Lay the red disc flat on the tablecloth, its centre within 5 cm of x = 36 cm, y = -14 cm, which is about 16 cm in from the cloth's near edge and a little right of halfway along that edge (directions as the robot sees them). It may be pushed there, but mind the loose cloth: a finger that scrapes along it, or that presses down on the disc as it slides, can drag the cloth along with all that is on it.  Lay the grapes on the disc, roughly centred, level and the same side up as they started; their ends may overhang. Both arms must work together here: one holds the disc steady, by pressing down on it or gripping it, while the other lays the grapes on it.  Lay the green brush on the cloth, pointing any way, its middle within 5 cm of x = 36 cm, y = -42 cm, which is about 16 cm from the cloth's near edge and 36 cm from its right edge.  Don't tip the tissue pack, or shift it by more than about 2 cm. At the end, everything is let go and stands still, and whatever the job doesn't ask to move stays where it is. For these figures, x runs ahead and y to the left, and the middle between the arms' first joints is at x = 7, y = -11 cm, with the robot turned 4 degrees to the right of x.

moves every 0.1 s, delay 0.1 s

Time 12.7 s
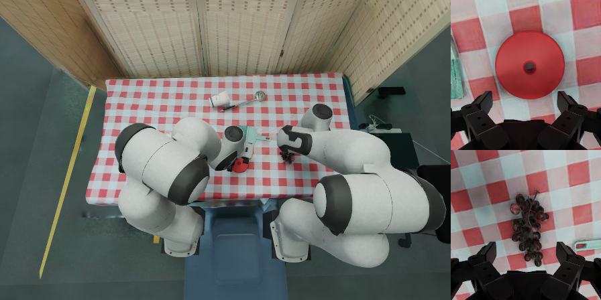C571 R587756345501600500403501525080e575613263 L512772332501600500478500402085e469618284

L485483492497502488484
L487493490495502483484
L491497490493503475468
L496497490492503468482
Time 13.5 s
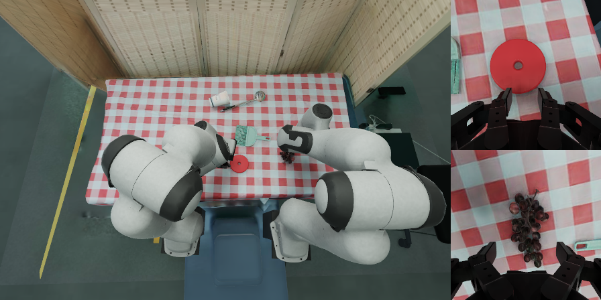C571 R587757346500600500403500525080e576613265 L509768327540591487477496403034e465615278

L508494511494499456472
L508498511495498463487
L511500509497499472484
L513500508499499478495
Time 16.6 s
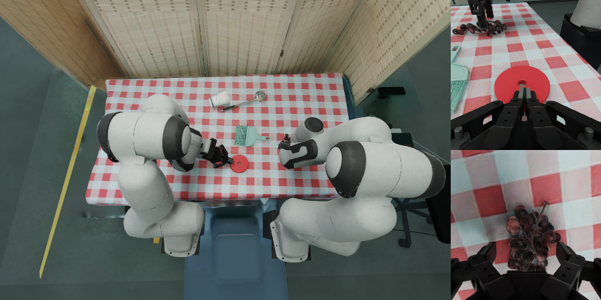C571 R587774341502600500402502522080e585617281 L512772329583552480477500403001e455626304

R499513510 L497508505
R499512509499502502500 L497508505
R501512509499502503500 L498507504
R502512508499503503500 L499505503
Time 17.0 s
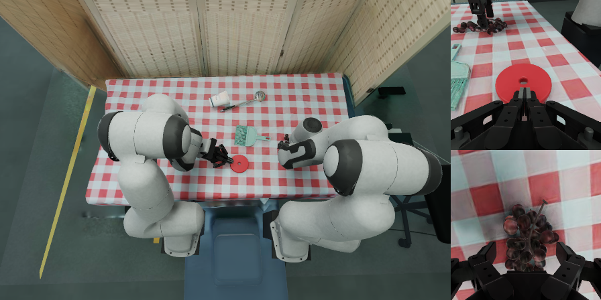C571 R586774342502600501402502521080e585618282 L511772329583552480477500403001e455627305

R502512508499503503500 L499504502
R502512506499501502460 L499504502
R501511504499500502460 L499504502
R500508501499500501460 L498504502
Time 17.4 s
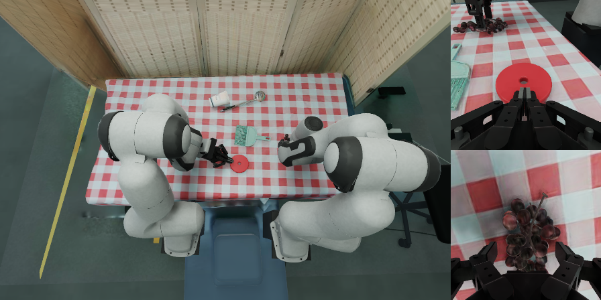C571 R587776344501600500403500524070e585619284 L511773329583552481477500403001e455627305

R498504499499500500460 L498504502
R498502498499500500460 L498504502
R498502497499500500460 L498504502
R498489497499500500460e489493486 L498504502
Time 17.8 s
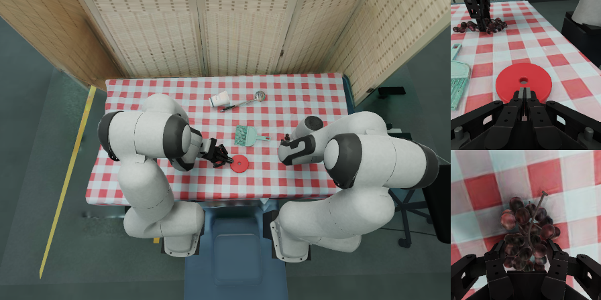C571 R587777345500600500403500523053e586619286 L511773329583552481477500403001e455627305

R497475497e483487471 L498504502
R481461492499495500490 L498504502
R465447487499490499490 L498504502
R445450481500484498490 L498504502
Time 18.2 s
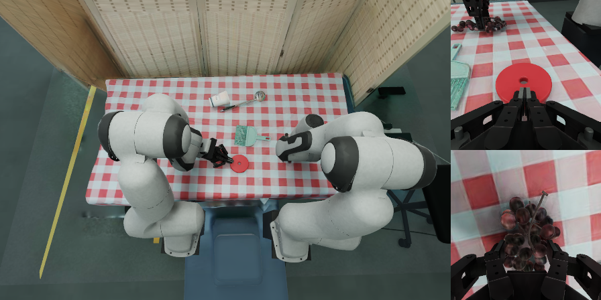C571 R584774345498600499402498522053e583618283 L511773329583552481477500403001e455627305

R431459473501481498490 L498504502
R424473466502479497490 L498504502
R424483461501478497490 L498504502
R428489462501479497490 L498504502
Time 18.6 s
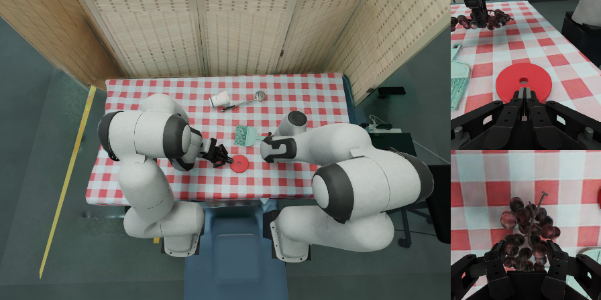C571 R562765342498600499400498502053e575614272 L511773329583552481477500403001e455627305

R431491465501481497490 L498504502
R434495469501482497490 L498504502
R436498472501483497490 L498504502
R447503478502487498490 L498504502
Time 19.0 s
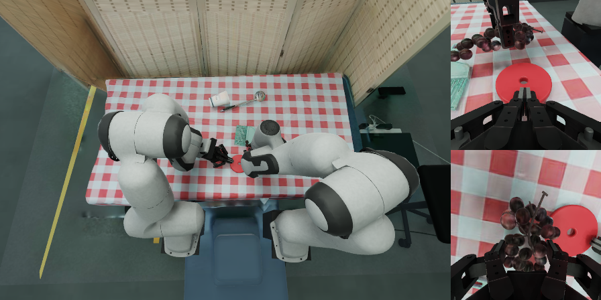C571 R538765332498600498402498479053e569614269 L511773329583552481477500403001e455627305

R458508484501490498490 L498504502
R477508491501494498490 L498504502
R491507496 L498504502
R500504499 L498504502
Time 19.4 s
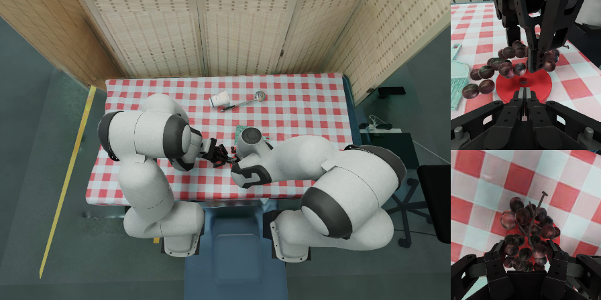C571 R524766327498600499405498468053e566615270 L511773329583552481477500403001e455627305

R504500500 L498504502
R505498500 L498504502
R506498500501501497490 L498504502
R506498500 L498504502
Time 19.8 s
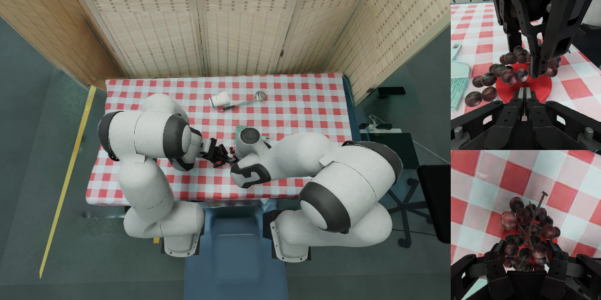C571 R523768327498600499405498468053e566615272 L511773329583552481477500403001e455627305

R505498499 L498504502
R504498499 L498504502
R503498498 L498504502
R502498497 L498504502
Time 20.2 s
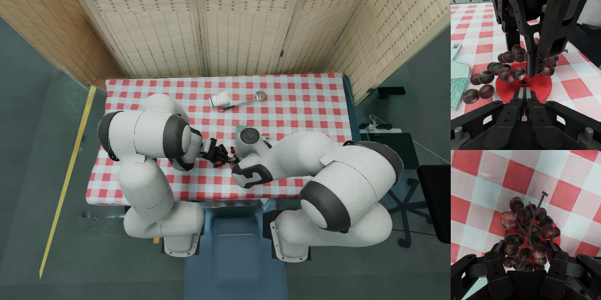C571 R524768327499600499405499469053e566615272 L511773329583552481477500403001e455627305

R502497498 L498504502
R502497499 L498504502
R502497500 L498504502
R502497500 L498504502
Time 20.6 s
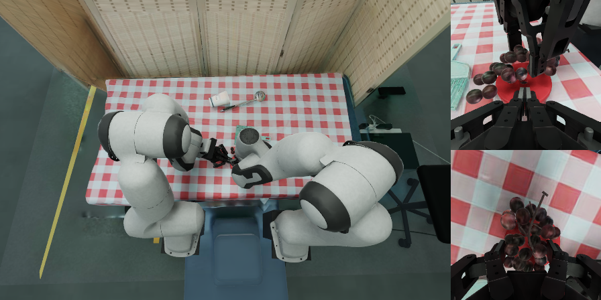C571 R524768326500600499405500468053e566615272 L511773329583552481477500403001e455627305

R502497500 L498504502
R501498500 L498504502
L498504502
L498504502
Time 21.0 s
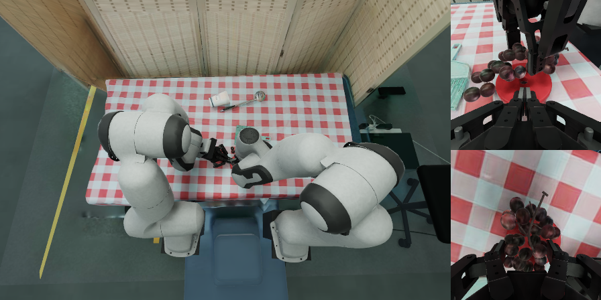C571 R525767327500600499405500468053e566615271 L511773329583552481477500403001e455627305

R501501498 L498504502
R501501498 L498504502
L498504502
L498504502
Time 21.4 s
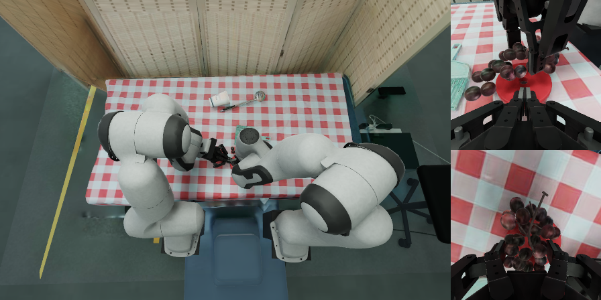C571 R525767327501600499405500468053e566615271 L511773329583552481477500403001e455627305

L498504502
L498504502
L498504502
R500506499 L498504502
R502512498 L498504502
R502516498 L498504502
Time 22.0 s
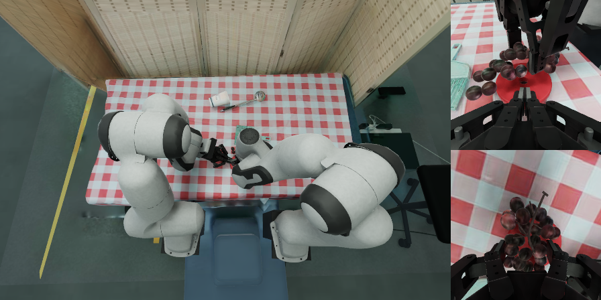C571 R525767326501600499405501468053e567615271 L511773329583552481477500403001e455627305

R501518499 L498504502
R499519500 L498504502
R497519501498500503490 L498504502
R495518501498500503490 L498504502
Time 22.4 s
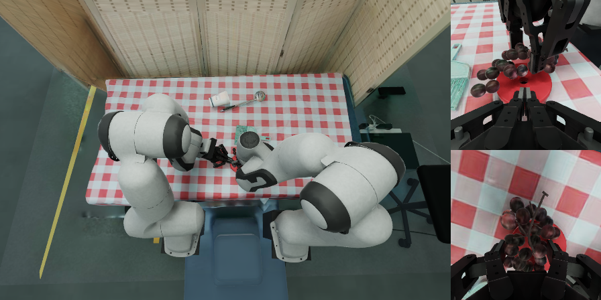C571 R527769326503600501405503468053e567615272 L511773329583552481477500403001e455627305

R495518501498500503490 L498504502
R494516501498500503490e493508521 L498504502
R494514501498500502490e493507518 L498504502
R493512500 L498504502
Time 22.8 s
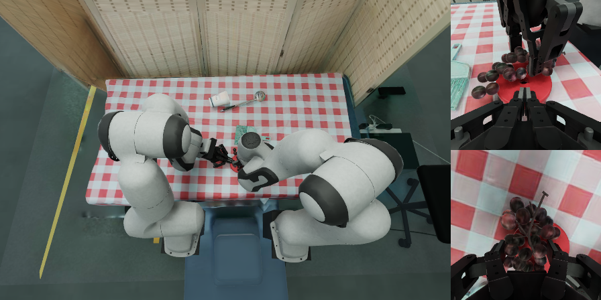C571 R527771326502600502405502469053e567616275 L511773329583552481477500403001e455627305

R493511500498499502490 L498504502
R494511501498500502490 L498504502
R496510502498500502490 L498504502
R496510501498500502516 L498504502
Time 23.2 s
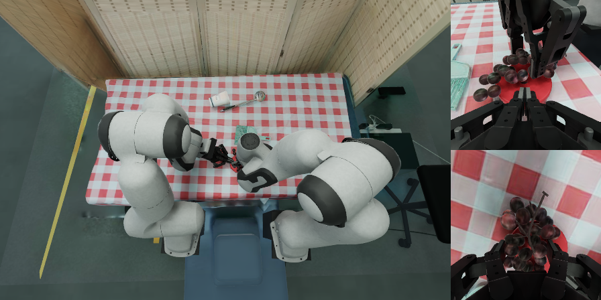C571 R527771325501600502405502469053e566616275 L511773329583552481477500403001e455627305

R496508501498499501516 L498504502
R496505502498499501516 L498504502
R497502503499499501510 L498504502
R498486502 L498504502
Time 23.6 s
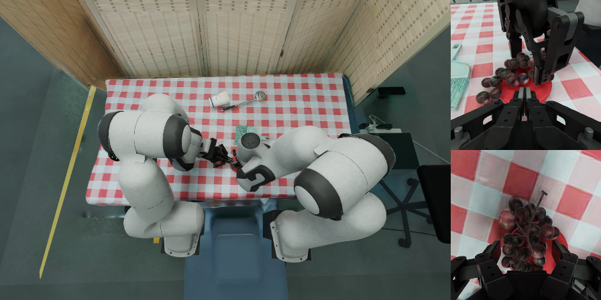C571 R526774325500600500405500469069e565617278 L511773329583552481477500403001e455627305

R500471501 L498504502
R504453503 L498504502
R511437507502499497500 L498504502
R523440518503486497500 L493491503
